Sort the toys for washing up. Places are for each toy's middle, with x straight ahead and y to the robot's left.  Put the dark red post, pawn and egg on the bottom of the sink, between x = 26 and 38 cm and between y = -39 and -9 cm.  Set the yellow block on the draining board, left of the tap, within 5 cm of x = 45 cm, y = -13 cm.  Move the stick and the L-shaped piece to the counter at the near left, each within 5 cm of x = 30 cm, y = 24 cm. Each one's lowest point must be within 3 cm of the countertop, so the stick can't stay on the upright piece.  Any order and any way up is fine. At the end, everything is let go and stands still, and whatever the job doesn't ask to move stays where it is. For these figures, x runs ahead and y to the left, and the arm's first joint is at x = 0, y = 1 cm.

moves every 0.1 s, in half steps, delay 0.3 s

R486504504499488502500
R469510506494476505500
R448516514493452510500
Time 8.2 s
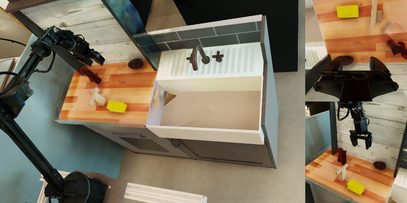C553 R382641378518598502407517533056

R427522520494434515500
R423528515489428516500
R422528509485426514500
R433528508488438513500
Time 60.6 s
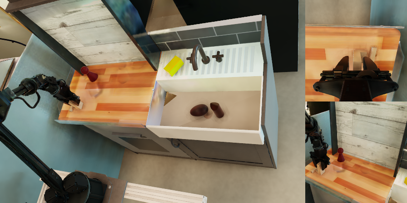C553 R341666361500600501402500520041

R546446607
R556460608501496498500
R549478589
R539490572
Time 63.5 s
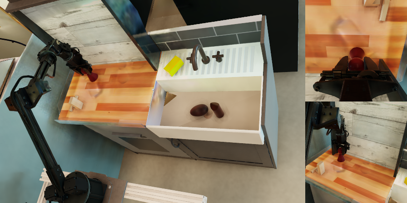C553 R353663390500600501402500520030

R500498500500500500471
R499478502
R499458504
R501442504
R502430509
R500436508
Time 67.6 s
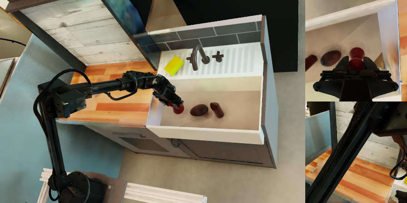C553 R432682347503600503410501544030

R490504491494500505500
R495500494498498501518
R499500498498498501518
R499502498498500501512
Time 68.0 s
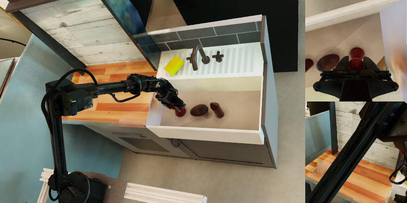C553 R432685347502600502410501544030

hold
hold
hold
hold
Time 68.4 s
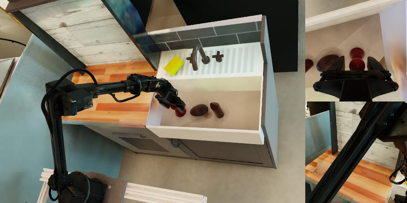C553 R432685346502600502410501544047

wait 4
R496474493497502503500
R493446488494500505500
R500400487
R506366485503498497500
R505394474506498495500
R502434463506498495500
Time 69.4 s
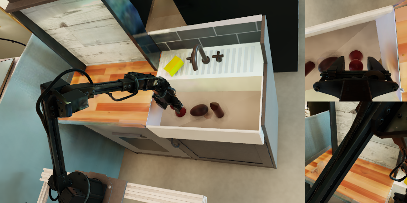C553 R430677344497600496410499544047

R500474479505500497500
R505492504507502496500
R504496509506500495500
R503498505
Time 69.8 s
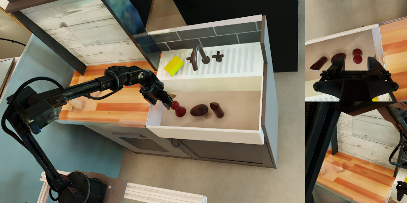C553 R429662339499600498410500544047

R501498502
hold
hold
hold
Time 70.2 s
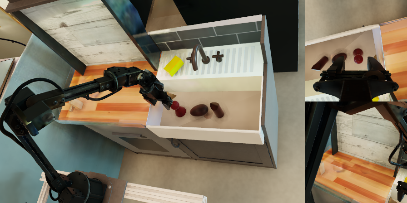C553 R430662339500600500410500544047

hold
hold
hold
hold
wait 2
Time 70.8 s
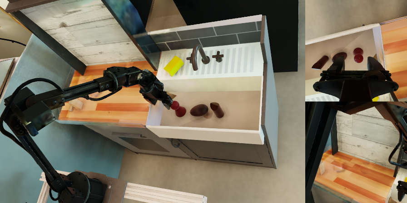C553 R430662340501600500410501544047

hold
hold
hold
hold
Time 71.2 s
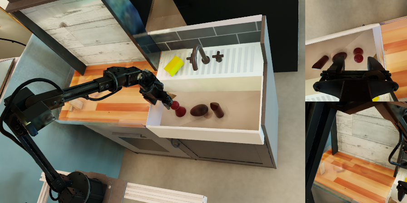C553 R430662340501600500410501544047

hold
hold
hold
hold
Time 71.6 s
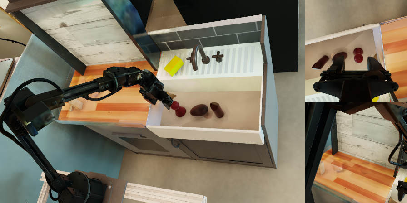C553 R430662340501600500410501544047

hold
hold
hold
hold
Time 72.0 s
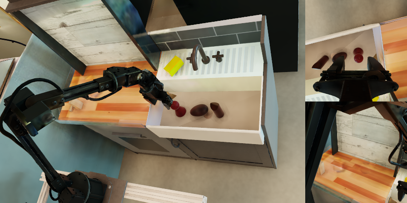C553 R430662340501600500410501544047

done
